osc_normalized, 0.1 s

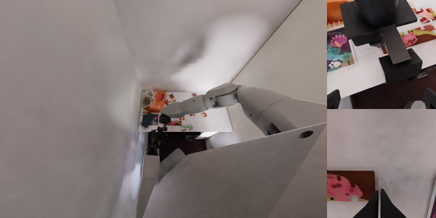R 431 -203 28, -1 -1 -100, 64 77 -2, 3. L 359 -101 122, 40 -65 -65, -85 -53 0, 90. Base. Head -38 65. Camera 183 7 982, 35 -27 -90, -62 -79 0

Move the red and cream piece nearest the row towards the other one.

[-0.025, -0.008, 0.056, 0.022, -0.001, 0.009, 0.03, 0.000, 0.000, 0.000, 0.000, 0.000, 0.000, -0.98, 0.000, 0.000, 0.002, 0.000, 0.000]
